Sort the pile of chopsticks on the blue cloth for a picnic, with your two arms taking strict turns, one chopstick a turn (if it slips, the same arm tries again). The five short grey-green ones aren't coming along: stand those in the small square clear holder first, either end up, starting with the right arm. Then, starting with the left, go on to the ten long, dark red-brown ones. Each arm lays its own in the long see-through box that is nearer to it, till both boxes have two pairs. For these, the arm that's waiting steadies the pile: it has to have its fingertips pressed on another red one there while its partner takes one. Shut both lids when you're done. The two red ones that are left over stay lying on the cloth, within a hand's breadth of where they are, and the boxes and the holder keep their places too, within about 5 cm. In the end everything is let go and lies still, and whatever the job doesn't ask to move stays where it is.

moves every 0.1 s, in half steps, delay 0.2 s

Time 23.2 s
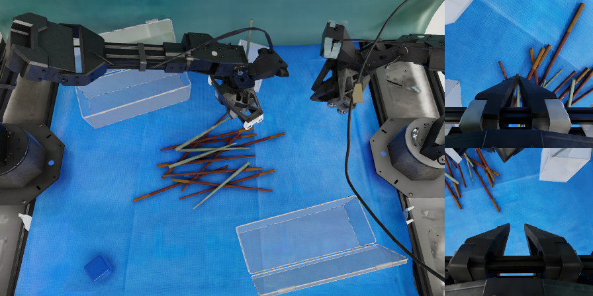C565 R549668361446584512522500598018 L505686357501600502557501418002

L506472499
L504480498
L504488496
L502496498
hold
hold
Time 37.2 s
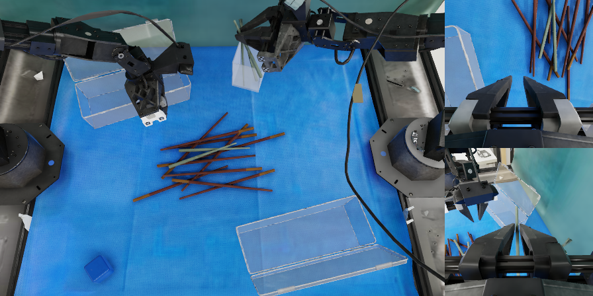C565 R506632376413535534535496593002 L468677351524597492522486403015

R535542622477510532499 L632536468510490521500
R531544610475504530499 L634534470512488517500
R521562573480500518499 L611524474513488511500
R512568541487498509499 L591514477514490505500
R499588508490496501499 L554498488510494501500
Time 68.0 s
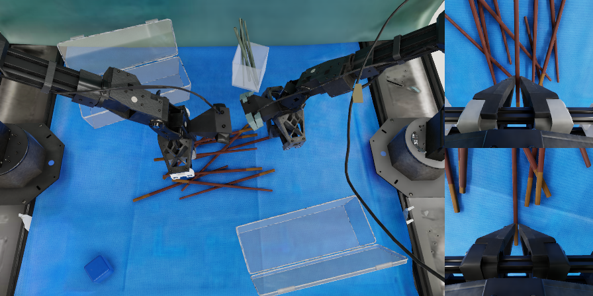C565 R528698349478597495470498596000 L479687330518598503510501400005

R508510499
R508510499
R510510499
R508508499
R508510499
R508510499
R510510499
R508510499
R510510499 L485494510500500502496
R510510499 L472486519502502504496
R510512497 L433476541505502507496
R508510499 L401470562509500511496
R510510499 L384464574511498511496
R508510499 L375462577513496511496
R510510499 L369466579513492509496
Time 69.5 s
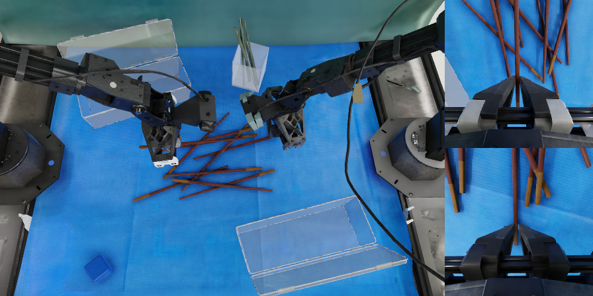C565 R528698349478597495470498596000 L469680336517598505507504400005

R510510499 L365472578513490509496
R508504499 L378490592510480515496
R510498497 L393508603506472523496
R503482486498504496514 L410522607501468526496
R498466478498506498514 L419528602499468526496
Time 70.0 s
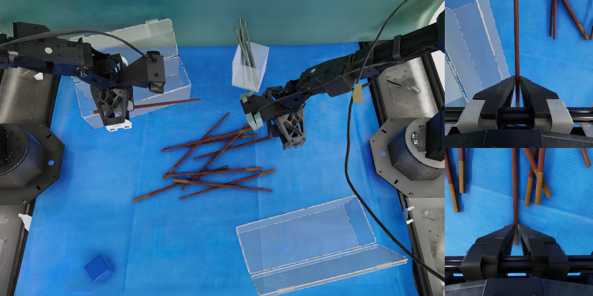C565 R528698349478597495470499595000 L445670355512598516515514402005

R477456447498512502511 L446536571498478520496
R460448421500518504500 L469538543497488514496
R446456400500522504500 L488556519497496510496
R441464393500524502500 L495570510497500506496
R439478393500528502500 L492582503497500506496
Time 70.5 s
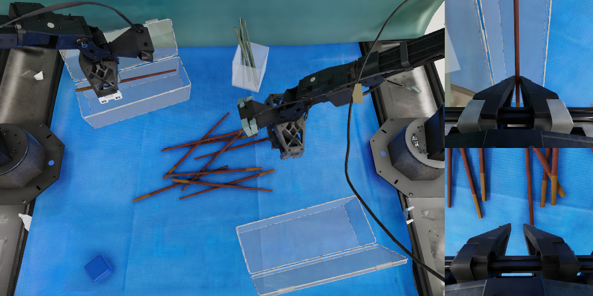C565 R527694339481598495483501598014 L433675372497598518530518406005

R445496396500530498500 L486588499497498506496
R453508415502526498500 L484576496495496506496
R461516432502520496500 L482564496495496508496
R470506463502510500500 L486542497495496508514
R480498484 L490530497495498508510
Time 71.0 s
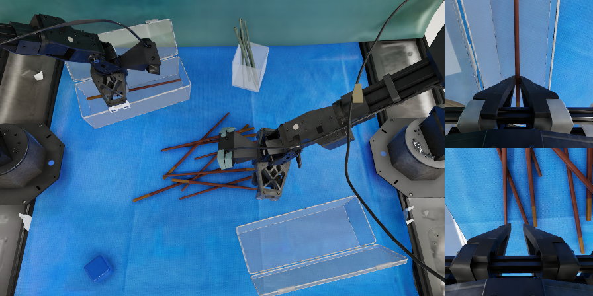C565 R518693317483598500506501600014 L434687374498598518529518406005

R482490496 L490522497495498506507
R486490499 L492518497
R486488499 L490516497
R486488499 L490516497
R488490499 L490516497
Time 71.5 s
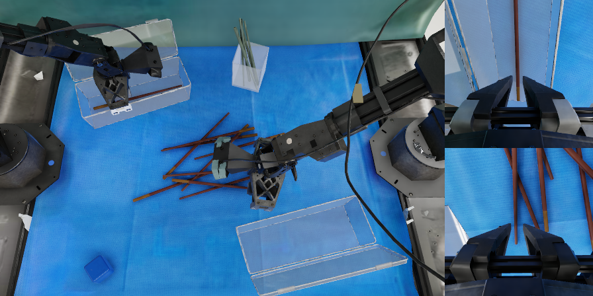C565 R516695314484599502509500600014 L434690374497598518529518406015

R494494497 L490516497497498506500
R498496500 L490512499
L492508497
L494504497
L496502500
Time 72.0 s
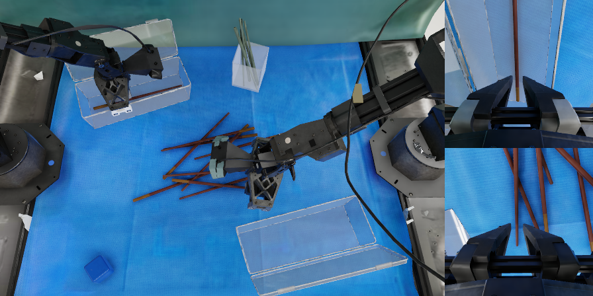C565 R515694314483598502509500600014 L433691374495598517529518406015

L496502498
L496502498
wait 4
L502486498
L502474496
L505440494
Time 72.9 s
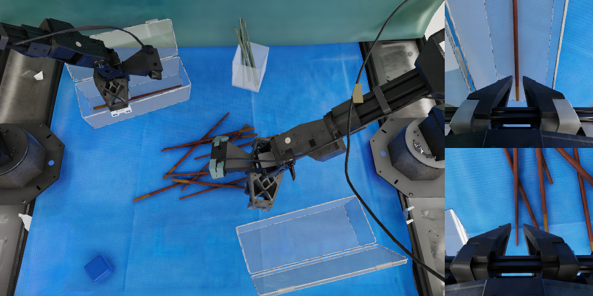C565 R515694314483598502509500600014 L433692373494598517530518406015

L513410493
L527412471503502492500
L538432448503504488500
L553470413504506482494
L562498390504508478494
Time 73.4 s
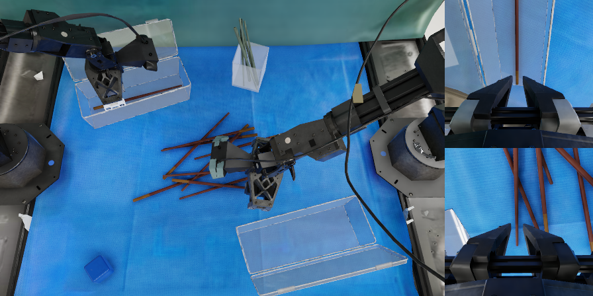C565 R515694314483598502509500600014 L432680370493598516531517407015

L562520370500510478500
L560528366498510480500
L559532363494506479500
L558534365492504481500
L558538365490502483493
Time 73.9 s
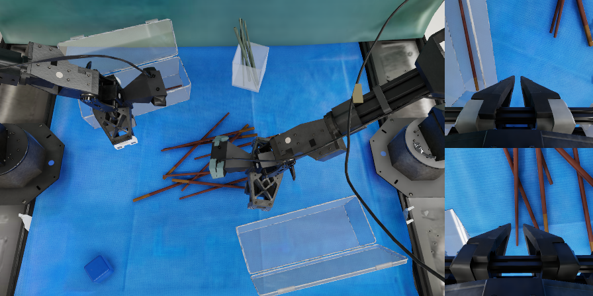C565 R515694314483598502509500600014 L445681344509598517532513406008

L554542367489500487493
L552538385489498489500
L550534403491498491500
R506500503 L536526441495498493500
R514500501 L526518467497502494500
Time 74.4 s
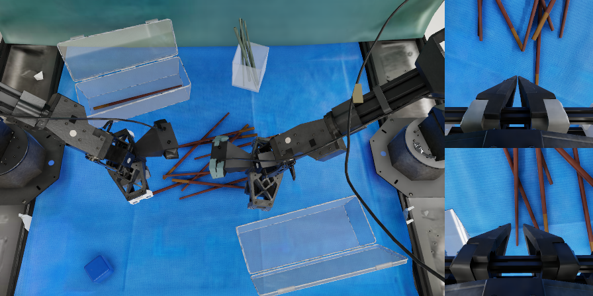C565 R515694314483598502509500600014 L454691317517598510536503407000

R514508501 L516520484
R514520503 L513524489
R512532503 L505522490
R514542503 L497518494
R510542503501502492500 L494512495
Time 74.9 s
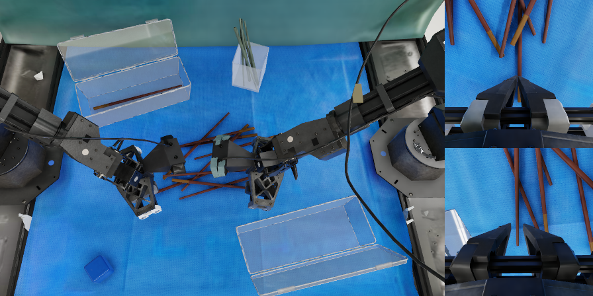C565 R514693314480598501509501600014 L458697312520598508537500407000

R504540500501502490500 L494510495
R504530500501502492500 L492510495
R502520498 L490510495
R504516500 L492508495
R506514501 L490508495
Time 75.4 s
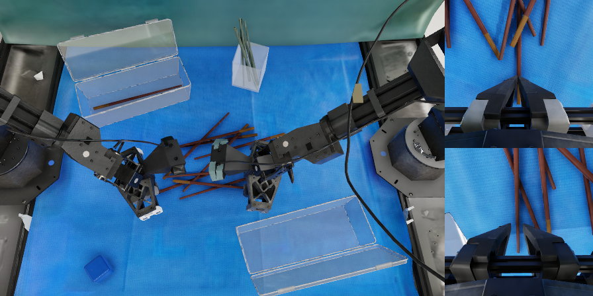C565 R514697314481598501509501600014 L459697312522597508537499407000

R506514501 L492508495
R506514501 L492508495
R504512500 L490510495
R502506502 L490510495
L490510495
L490508495
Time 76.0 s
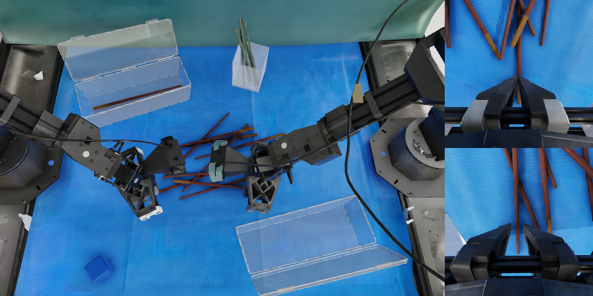C565 R515699314483599501510500600014 L459697312522597508537499407000

L490510495
L490510497
L490510495
R500502500500498500486 L490510495
R502502500500498500486 L490508495
L492508497
L490508495
L492508495
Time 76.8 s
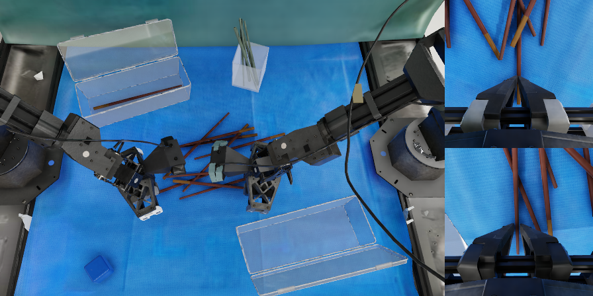C565 R515699314483599501510500600004 L459697312522597508537499407000

R500494500 L490510497
R500490500 L490510495
R502474500 L490508495
R502454500 L490508495
R496438500 L490510495
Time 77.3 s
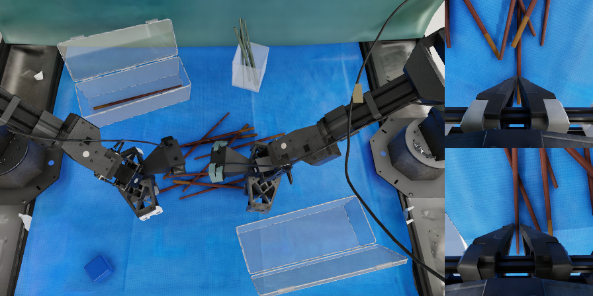C565 R515699314484599501509500600004 L459697312522597508537499407000

R492432499 L492508495
R490446497 L490510497
R492464499 L492508495
R492476497 L490510495
R492480497 L490510495
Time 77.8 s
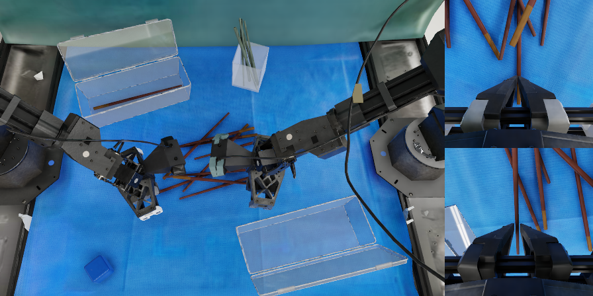C565 R516691314485599502509500600004 L459697312522597508537499407000

R492482499 L490508495
R490482497 L490508495
R492484497 L492510495
R490484497 L490510495
R494488499 L490510495
R496494500 L490508495
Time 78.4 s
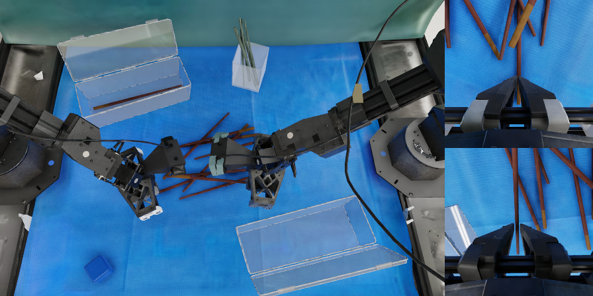C565 R515689314484599501509500600004 L459697312522597508537499407000

L490508495
L492510495
L490510497
L492508495
L492508495
L492508497
L490508495
L492508495
L490508495
L490510495
R517492496498500498497 L490510497
R529486489496498498497 L490508495
R571472475493494493497 L492508495
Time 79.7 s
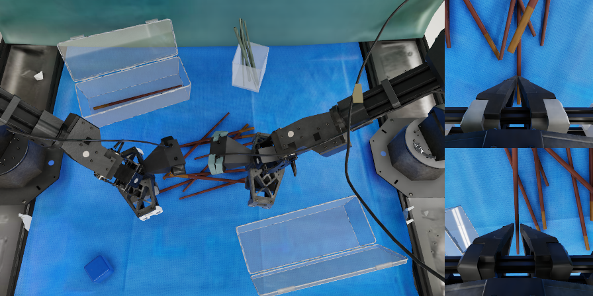C565 R515688314483599501509501600004 L459697312522597508537499407000

R607466461487490489497 L490510495
R630458451483484488497 L490510497
R640456450481484490497 L490508497
R641464442481480488497 L490508495
R639474436481476488497 L490510495
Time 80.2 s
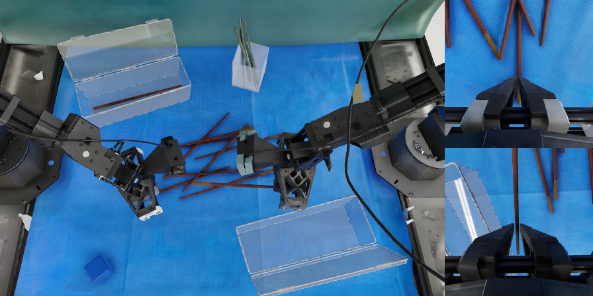C565 R531678307485599491503509599004 L459697312522597508537499407000

R621498422484470478497 L490504497
R602516412487466472497 L490498495
R572532429493472475497 L498478502500506502518
R551542451496482479497 L510456505500510500518
R532560479500492484497 L540448522500518498513
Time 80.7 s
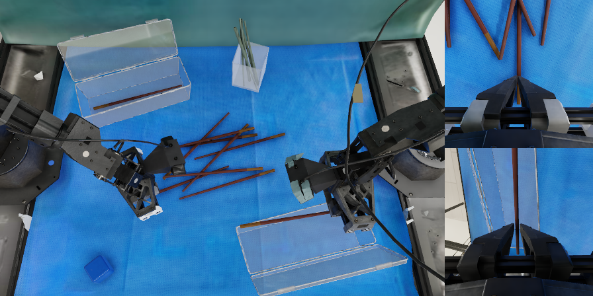C565 R553672291497597476485524596004 L458697312521597508537499407002

R519574494501498488497 L569444535498526496500
R518586500503498490497 L582464545498528498500
R518590502505498492497 L580484545498530504500
R518582502505500492497 L559498528498522504500
R520572504505500492497 L541500514498512502500
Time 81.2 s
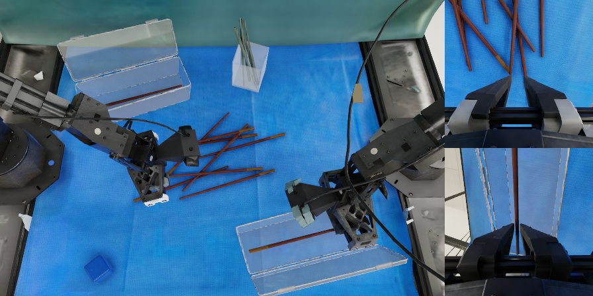C565 R556682286503596473481527594004 L466690318519598504519501402018

R522552504505498490497 L524494503
R522534504505498492497 L518492498
R518526504505498492514 L516490498
R514522503503498492511 L512490497
R515520506503498492508 L512490497
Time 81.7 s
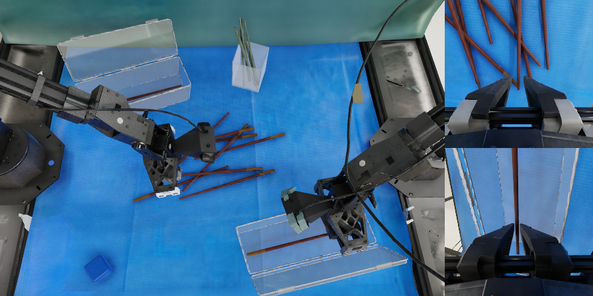C565 R556690285503596474481526595005 L471692321516599502512500401018

R514518505503500492500 L514490497
R512516505503500492500 L512492499
R514516505505500492500 L508494499
R514516505505500494500 L504496498
R512516505503500494500
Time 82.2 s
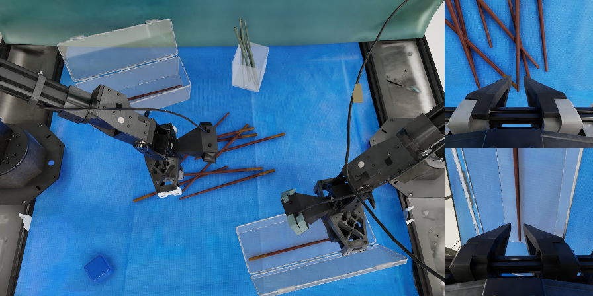C565 R556691285504596474481526594014 L472691321517599502511500401018

R510512503
R510510505
R508506505
R506504503
R504504502
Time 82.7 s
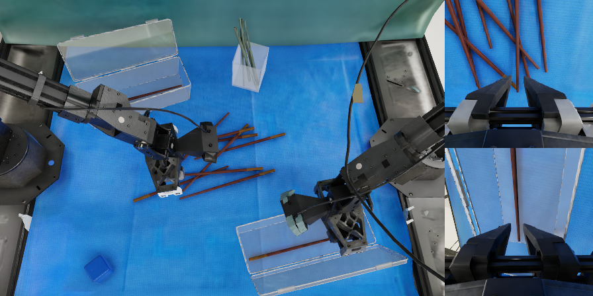C565 R557692286506597475481526595014 L473691321517598502511500401018

R502502502
hold
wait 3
R500486502
R500474504
R495440508
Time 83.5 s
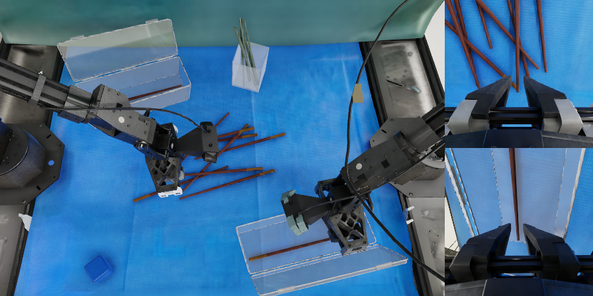C565 R558693286507597475481526595014 L473691321517598502511500401018

R487408507
R471410527499502510500
R459428548501504514500
R439466582502508518495
R427494605504506523495
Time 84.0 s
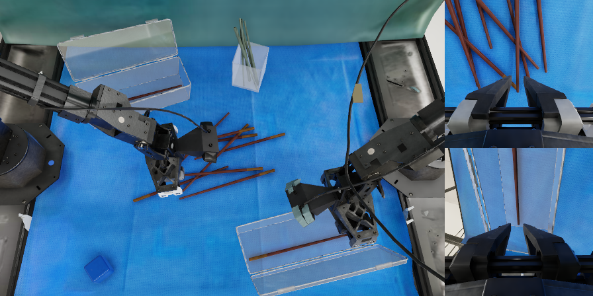C565 R558682290507597476481525595014 L473691321517598502511500401018

R419512620507506525495
R422522627510506523500
R428530629514502520500
R430532629514502518500
R426532629516498518496
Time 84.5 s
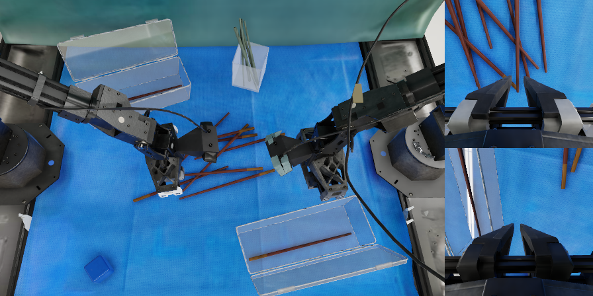C565 R544682313492598481479517596005 L473691321517598502511500401018

R418526628516494518500
R423528617516492516500
R431528603515492514500
R448522569511496509500 L492500503
R464514540505498507500 L486502503
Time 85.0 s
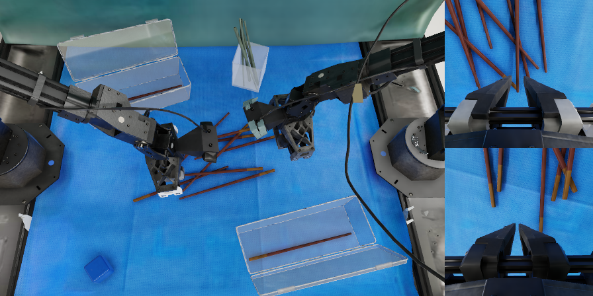C565 R531691340483598491473504596000 L473690321518598502511500401018

R478514518 L486510503
R483518510 L486520501
R487516511501502506500 L490530501
R493516509 L488542501
R499510508 L494542501
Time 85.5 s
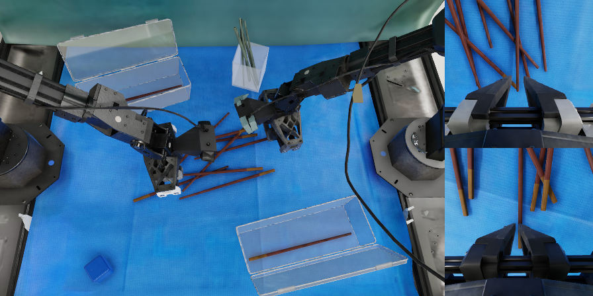C565 R527697346482598493470501595000 L473690321520598502511500401018

R506510503 L500538500
R506508503 L498528500
R506508503 L498518500
R506508503 L500510500
R508508503 L498512502
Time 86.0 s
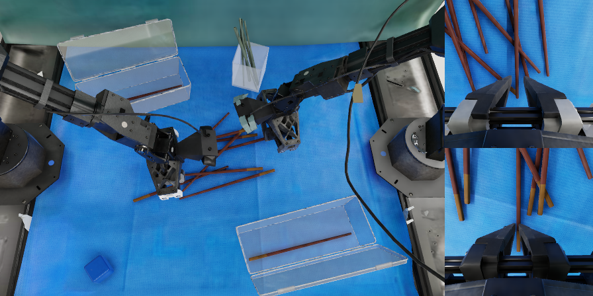C565 R525698347478597494470499595000 L473695321519598502511500401018

R508508503 L500512500
R506508503 L500510502
R506508503 L498508502
R508508503 L498504500
R508508503
R506508503
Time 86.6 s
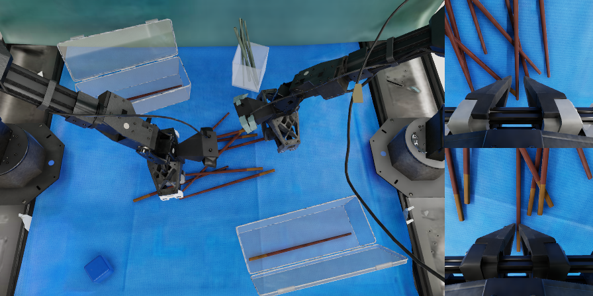C565 R525698347478597494470499595000 L473696321518598502511500401018

R508508503
R506508503
R508508503
R508508503 L500502500500500500482
R508508503 L500500500500500500482
R508508503 L500500500500500500494
R506508503
R508508503
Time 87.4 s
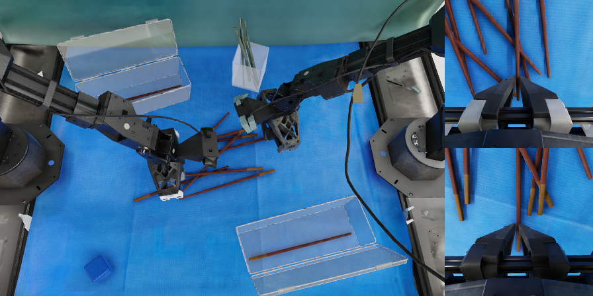C565 R525698347478597494470499595000 L473696321518598502511500401003

R508508503
R506508503 L498496500
R508508503 L500492500
R508508503 L500472500
R508508503 L502454500
R508508503 L504438498
R508508503 L506434499
R506508503 L508448499
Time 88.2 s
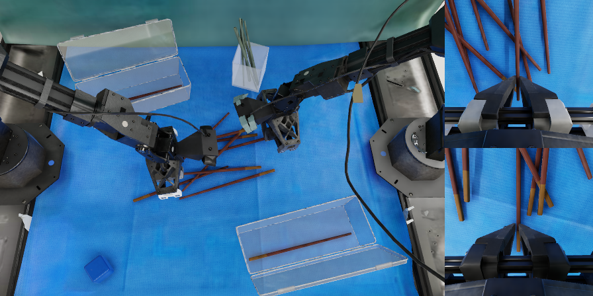C565 R525698347478597494470499595000 L472693321516599502511501401003

R508508501 L506466499
R508508503 L504480498
R508508503 L506484499
R506508503 L508484499
R508508503 L508486501
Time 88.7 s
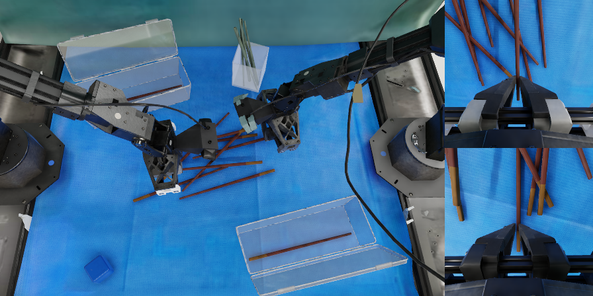C565 R525698347478597494470499595000 L472687321516599502512501401003

R508508503 L506490499
R506508503 L502494498
R508508503
R508508503
R508508503
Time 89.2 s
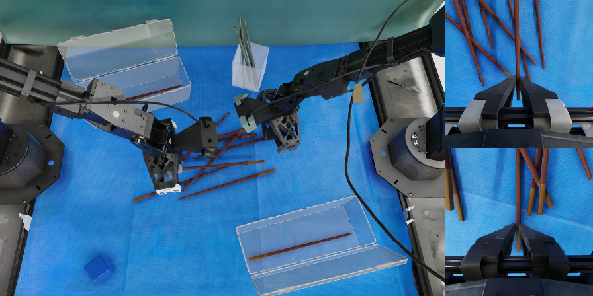C565 R525698347478597494470499596000 L472686321517598502511500401003

R508508503
R508508503
R508508503
R508508503
R508508503 L487494511502502500498
R508508503 L472490519504504500498
R508508503 L433482541508506501498
R508508503 L401478562512508503498
R508508503 L383472576516508502498
R508508503 L375472581518506502498
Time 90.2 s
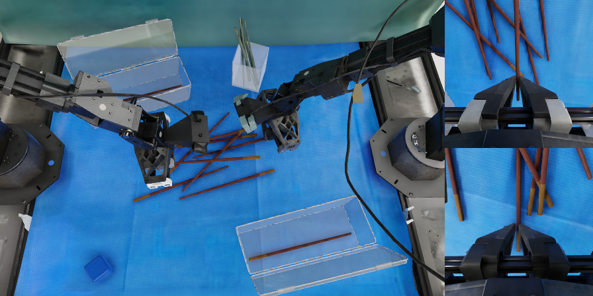C565 R525698347478597494470499596000 L467681325520598504508503400003

R508508503 L371472583518502500498
R506508503 L369476581518498498498
R508502503 L376488589518486502498
R508496503 L381504598517478508498
R501480490500502498518 L396520610512468517498
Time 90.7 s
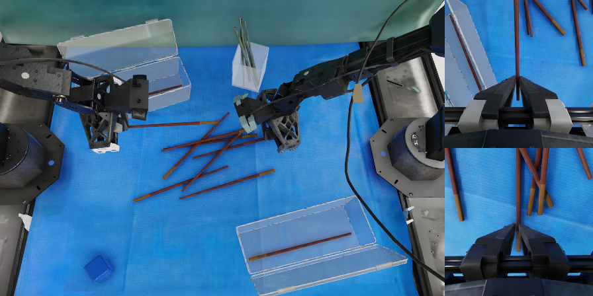C565 R525698347478597494470499596000 L443672343525595517506516401003

R496464477500500498518 L407530615507462525498
R472452441502498502513 L428534595501466526498
R446446406501496506500 L442534572498474522498
R430462386501494506500 L470544539499488514498
R428480382502494502500 L486554519499494508498
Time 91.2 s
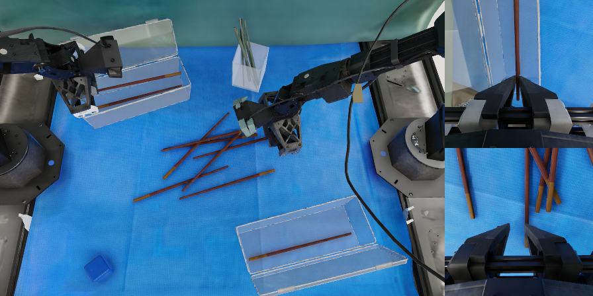C565 R526695341482598494472501596018 L424673367511595530527526407003

R445500410502496498500 L496570504497500506498
R459508435502498498500 L490586497497500508498
R469502469 L486584495495498508498
R477494488 L485578492493498507498
R483488494 L485558490493498505498
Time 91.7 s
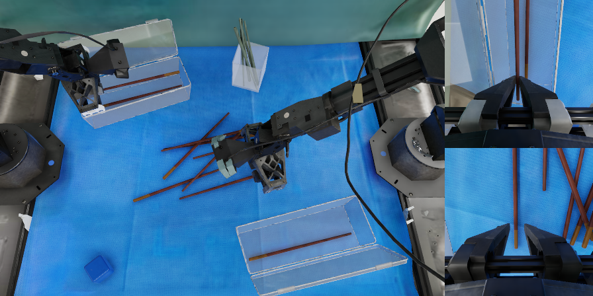C565 R516695322485599495470500595018 L423683372508595531529528409003

R483484494 L485540490493498505498
R483486494 L487528491495498506514
R485486494 L491522493495498508512
R486488495 L489522493495498508508
R492492495 L491518493495498506500
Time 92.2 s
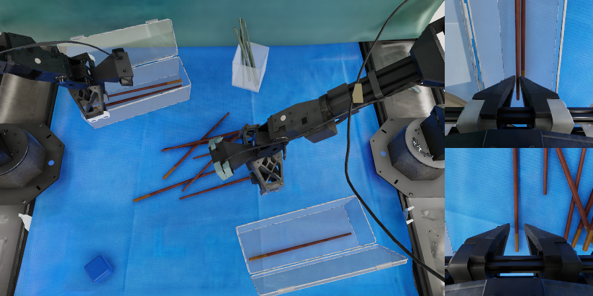C565 R515695321485599495470500595018 L423689372508595531529527408010

R496494498 L489516493495498506500
R498496498 L491514493496498504500
R498496500 L491514493495498506500
R498496500 L491514493495500506500
R496496502 L492512495
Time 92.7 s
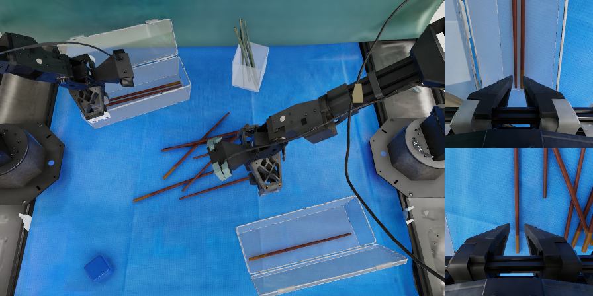C565 R514695321484599495470500595018 L423690372507595530529527408014

R496496500 L494508497
R498496500 L496504498
L496504498
hold
hold
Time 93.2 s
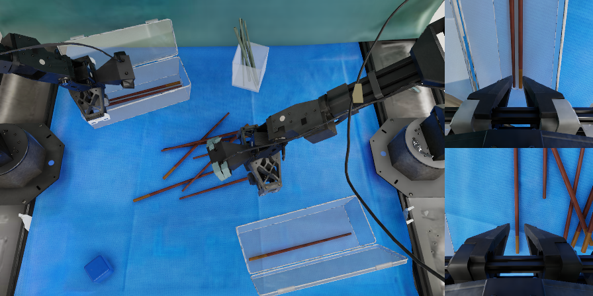C565 R514694321483598495470500595018 L422692371505596529529526408014

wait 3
L498488498
L498474496502500500500
L505438494
L509412491
L527416471501504494500
L543432452497504490500
L565470420494508485495
